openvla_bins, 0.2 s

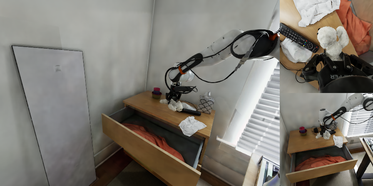R 279 90 979, -8 93 35, -96 3 -29, 58. Camera 497, 7 -93 -35

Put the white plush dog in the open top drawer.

128 128 128 128 128 128 50
